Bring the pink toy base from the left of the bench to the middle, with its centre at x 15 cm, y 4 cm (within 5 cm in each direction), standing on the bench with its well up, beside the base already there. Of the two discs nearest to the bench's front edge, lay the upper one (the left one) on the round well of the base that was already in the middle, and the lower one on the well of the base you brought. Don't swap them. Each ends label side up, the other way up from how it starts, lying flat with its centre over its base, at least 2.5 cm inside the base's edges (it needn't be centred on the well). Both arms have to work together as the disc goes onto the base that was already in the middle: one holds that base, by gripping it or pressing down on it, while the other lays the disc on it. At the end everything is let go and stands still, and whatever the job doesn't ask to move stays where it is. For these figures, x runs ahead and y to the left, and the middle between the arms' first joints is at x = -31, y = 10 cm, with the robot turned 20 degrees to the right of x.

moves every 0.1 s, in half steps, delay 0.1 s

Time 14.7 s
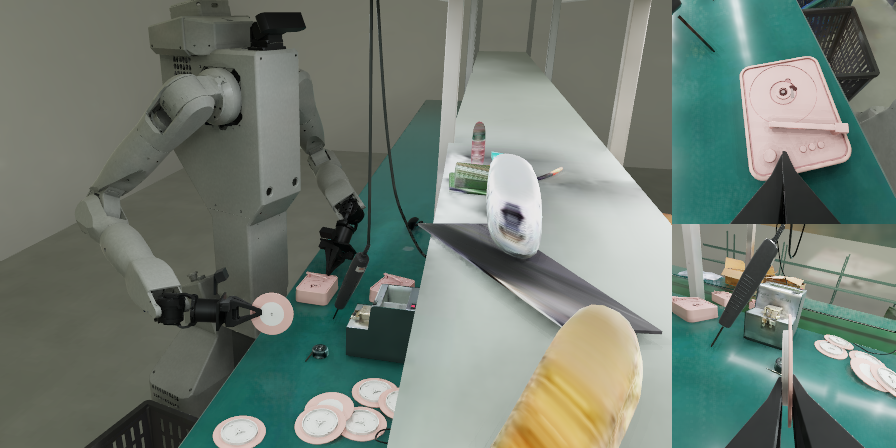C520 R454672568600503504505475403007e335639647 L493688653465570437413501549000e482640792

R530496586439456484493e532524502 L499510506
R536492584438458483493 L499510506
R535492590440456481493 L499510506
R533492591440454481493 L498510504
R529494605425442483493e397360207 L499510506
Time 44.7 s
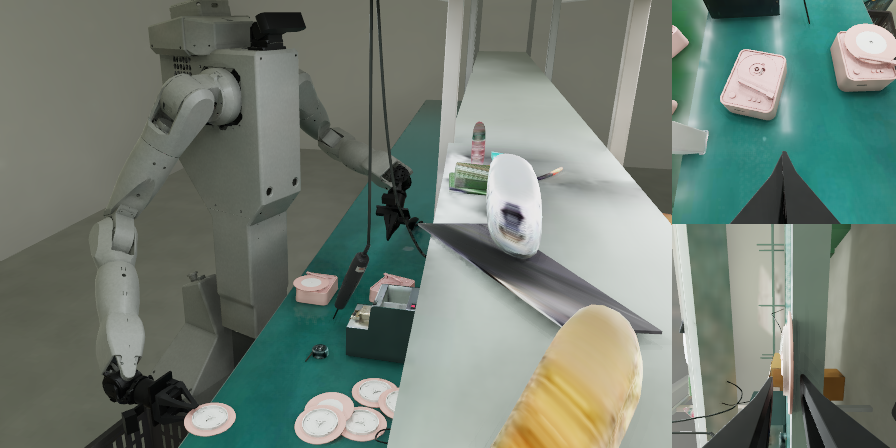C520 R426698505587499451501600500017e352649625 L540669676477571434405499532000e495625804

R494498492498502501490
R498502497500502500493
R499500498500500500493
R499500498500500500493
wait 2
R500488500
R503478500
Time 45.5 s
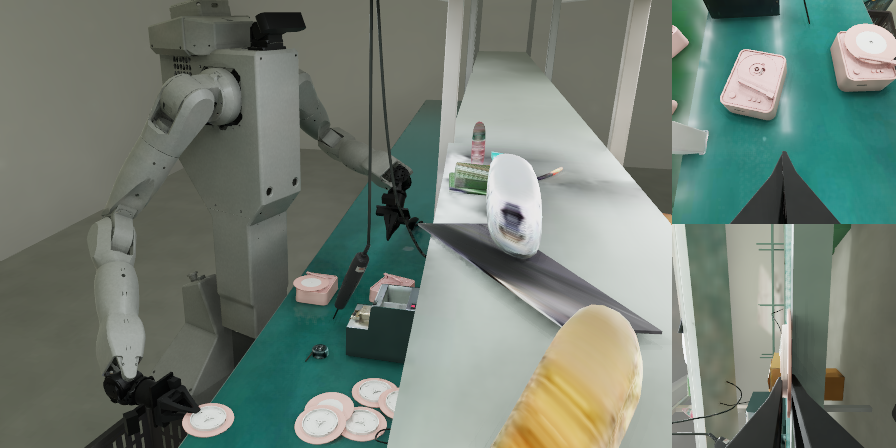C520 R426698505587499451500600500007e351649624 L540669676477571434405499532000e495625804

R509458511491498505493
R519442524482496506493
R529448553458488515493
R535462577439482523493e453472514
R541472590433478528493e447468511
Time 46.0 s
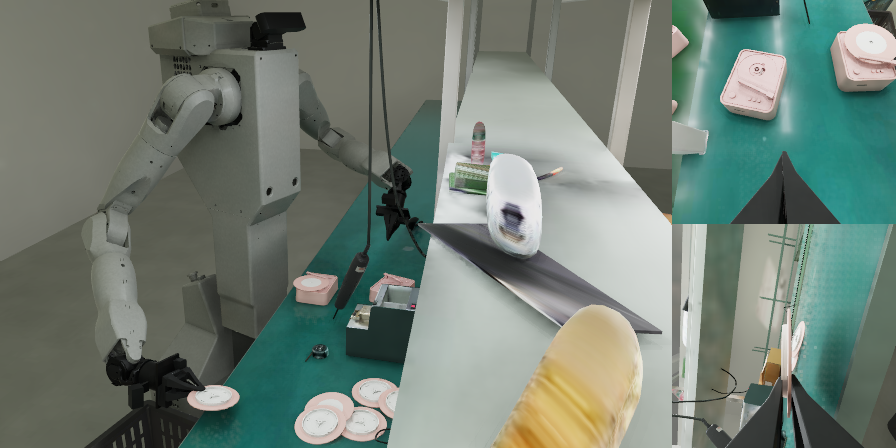C520 R431686510589495455494597477007e345646627 L540669676477571434405499532000e495625804

R539476589429478530493
R536464581427478527493
R541462585427478527493
R544464588428478528493
R544466588430478527493
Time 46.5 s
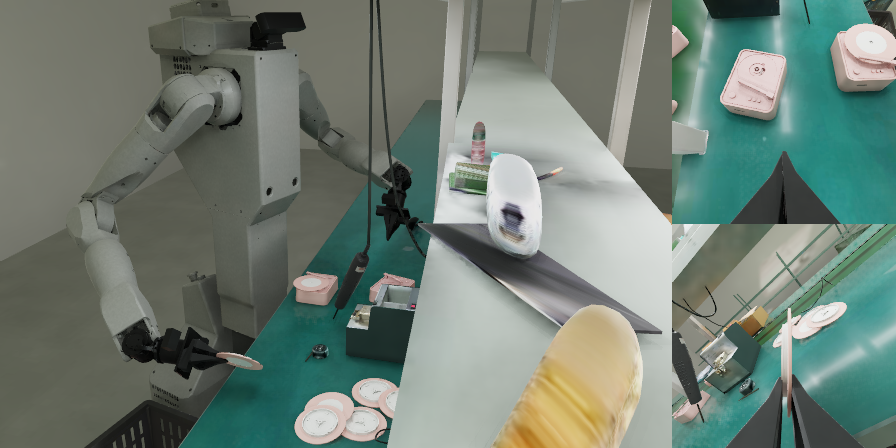C520 R441680532597497474481559422007e335639630 L540669676477571434405499532000e495625804

R541468587430478527493
R539468589429478526493e472476519
R541470600430472517493e484486528
R539476604432470510493
R536486614434464504493
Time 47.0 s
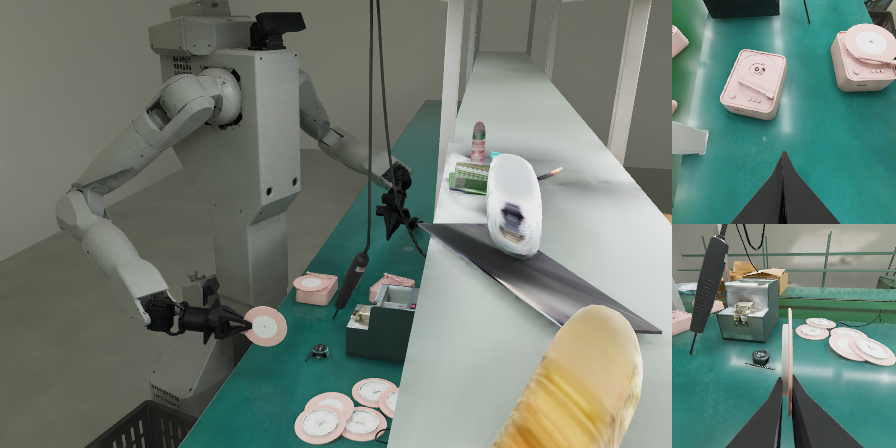C520 R451673554599509494494494400007e327633633 L540669676477571434405499532000e495625804

R534490621434458501493
R534492621433458499493e513514539
R537488618435458498493e521522550
R540488619436460497493
R541486620435458498493
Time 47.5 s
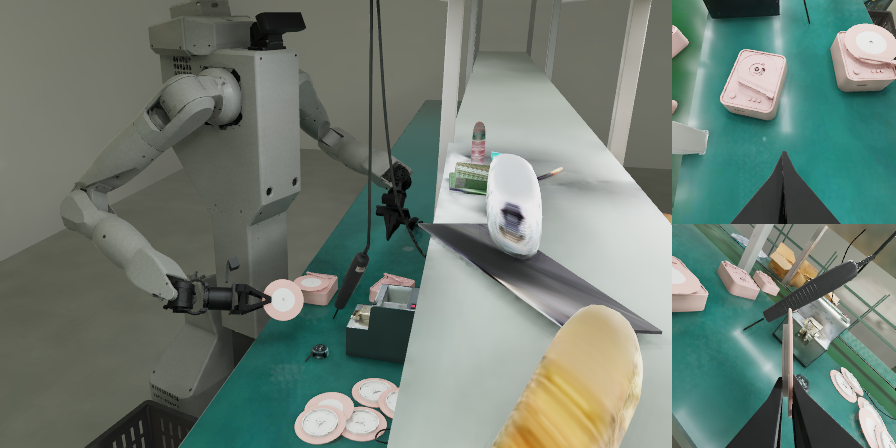C520 R459672584596517524529439427007e328634640 L540669676477571434405499532000e495625804

R545482612436460497493
R550482608438462495493
R565484596446466496493e523518497
R580482585453472496493e520520461
R591486561458474498493
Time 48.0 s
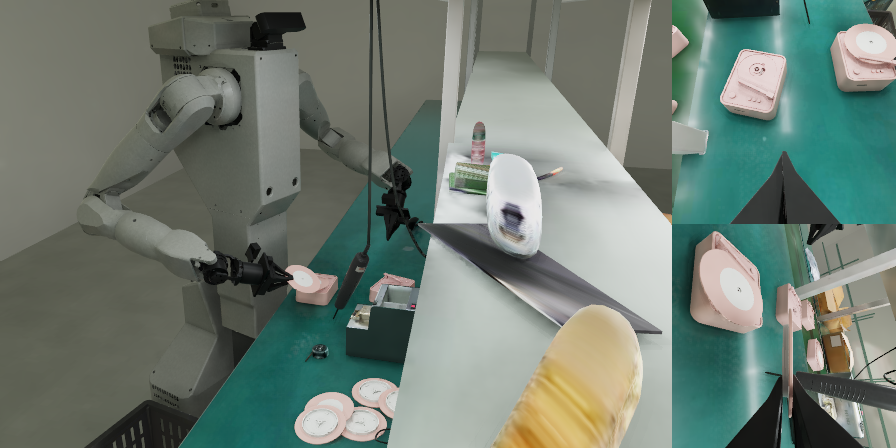C520 R472671613584534542545413481007e336640648 L540669676477571434405499532000e495625804

R605486540462480497493
R627486532471486495493e581554416
R641486527477490493493e595552405
R648492516475490494493e616554401
R661496511472490497493e642558416
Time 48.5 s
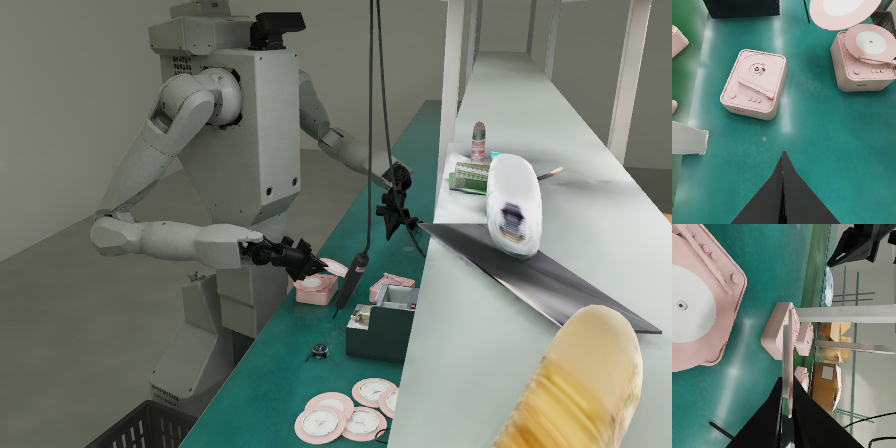C520 R495669625578543544544411509007e349649634 L540669676477571434405499532000e495625804

R661500526476492496493e647556438
R658506536482494496493e645550455
R633506533488496497493e623538469
R603506528492498496493e596528480
R562498515e557514488
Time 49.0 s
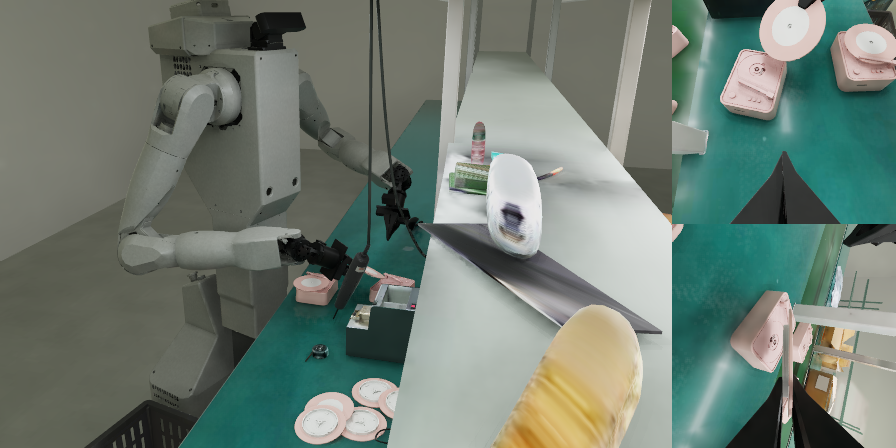C520 R516672629577548543543412521007e368656624 L540669676477571434405499532000e495625804

R523494500
R502496499
hold
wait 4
R510508500
R518516501
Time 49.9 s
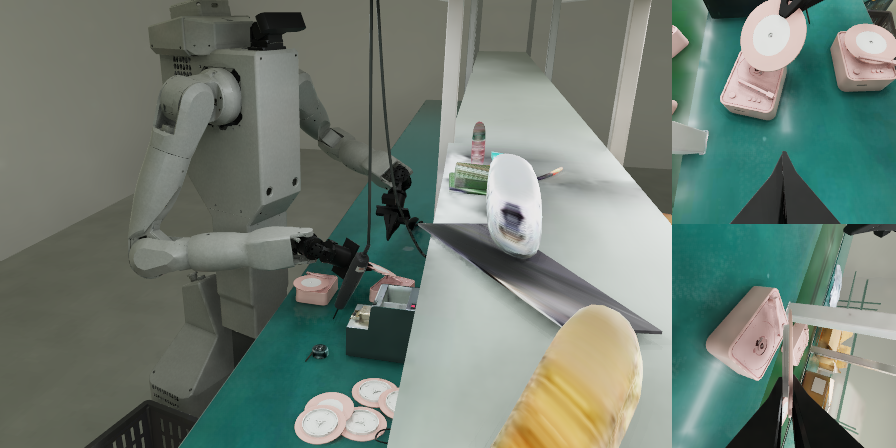C520 R524672631577548542542412523007e375658623 L540669676477571434405499532000e495625804

R531526504
R539530505
R532524508e529504492
R519520505e517502486
R508518504
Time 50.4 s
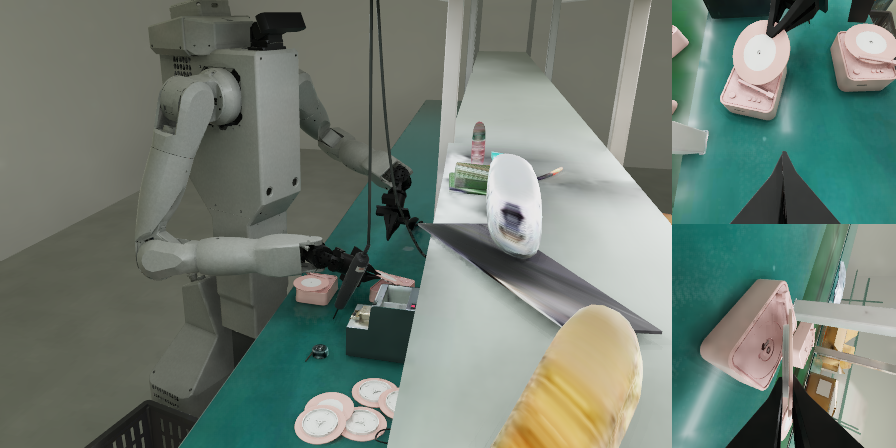C520 R530679631577548542542412522007e381659623 L540669676477571434405499532000e495625804

R503516498
R504508499498500501514
R502504503498500501512
R502500503500500500524
R502502503500498500515
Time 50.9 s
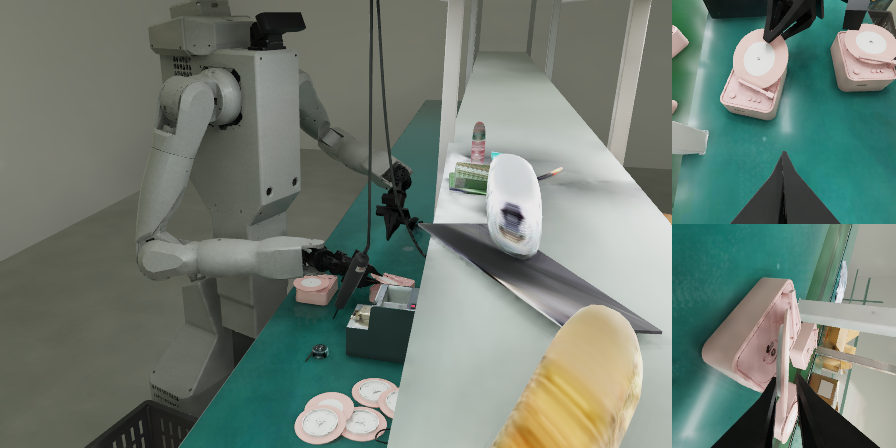C520 R531681631577548541543412523020e381659622 L540669676477571434405499532000e495625804

R502502503500498500523
R504500505500500500516
R502500503500500500524
R502502503500498500516
R502502503500500500523
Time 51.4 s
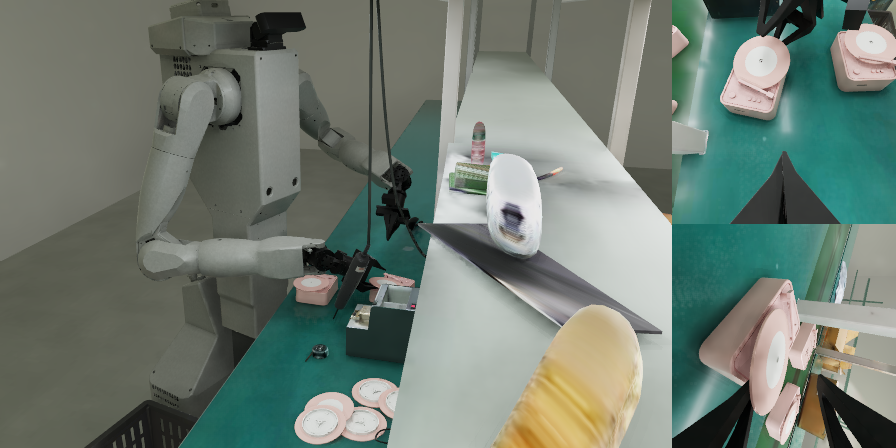C520 R531681631577548541542412523057e382659622 L540669676477571434405499532000e495625804

R503502500500500500516
R502502503500500500516e501498492
R501502502500500500509
R501502502500500500505
R498506497
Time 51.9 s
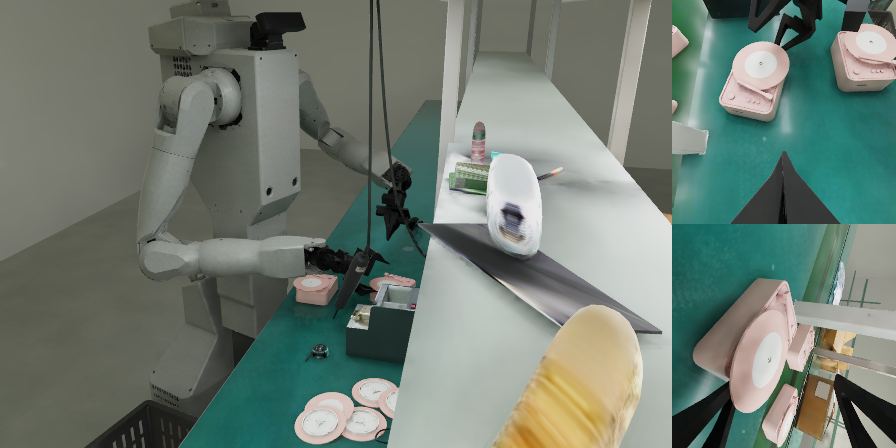C520 R533680632578547542541412523082e382659621 L540669676477571434405499532000e495625804

R492500493
R485496491
R472472484
R461452480
R461426480
R464422483
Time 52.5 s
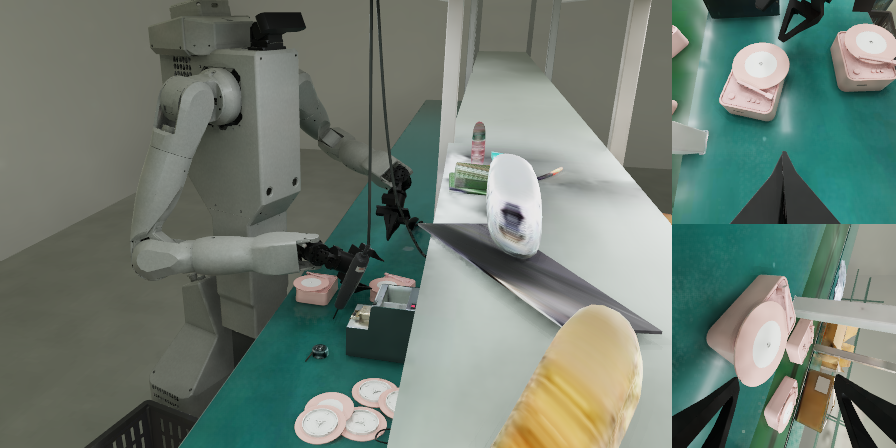C520 R527674628577549541543413523083e378658619 L540669676477571434405499532000e495625804

R471438489
R479456493
R490480497
R496496501
hold
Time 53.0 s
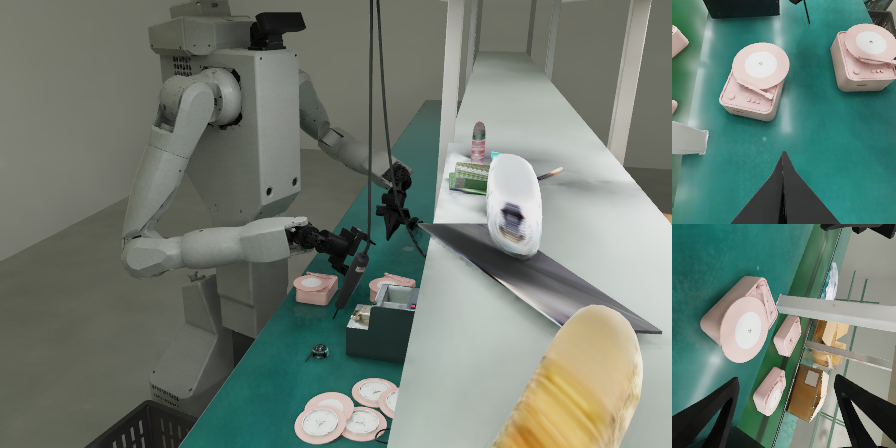C520 R522663626578548541542412524083e374656616 L540669676477571434405499532000e495625804

hold
hold
hold
hold
hold
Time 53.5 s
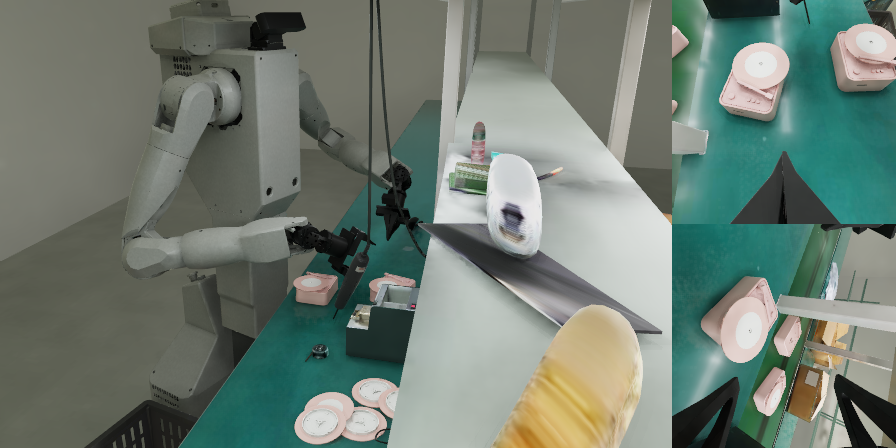C520 R522663626578548541542412524083e373656616 L540669676477571434405499532000e495625804

hold
hold
hold
hold
hold
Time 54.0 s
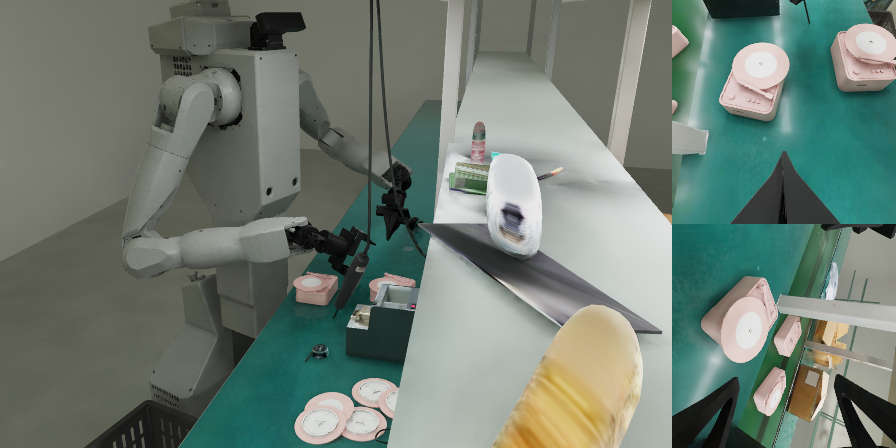C520 R522663626578548541542412524083e373656616 L540669676477571434405499532000e495625804

hold
hold
hold
hold
hold
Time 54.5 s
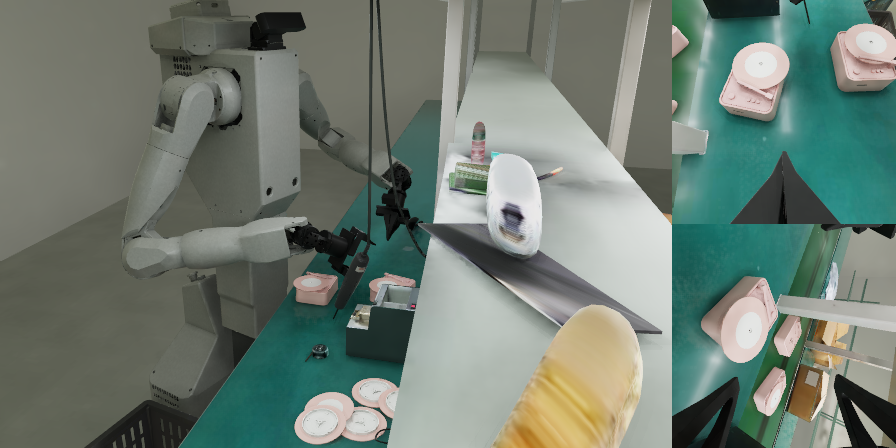C520 R522663626578548541542412524083e373656616 L540669676477571434405499532000e495625804

done
